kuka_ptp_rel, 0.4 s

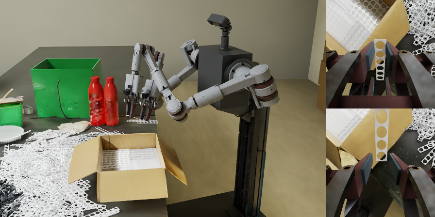R joints 154 -107 -117 -95 25 126 24, 445 37 165, 39 30 -87, 48 -87 -9, 31. L joints -153 -108 145 -84 -33 134 -97, 529 77 207, 22 21 -95, 48 -87 -8, 20. Camera 941 1678 839, -32 -88 -34, -94 34 0

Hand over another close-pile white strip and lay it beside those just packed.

R: PTP_REL {A1 0.14, A2 -0.12, A3 0.45, A4 -1.30, A5 0.22, A6 1.55, A7 0.28}
R: GRIP(32.2)
L: PTP_REL {A1 -0.06, A2 -0.06, A3 0.05, A4 0.00, A5 0.00, A6 0.03, A7 -0.02}
L: GRIP(18.1)
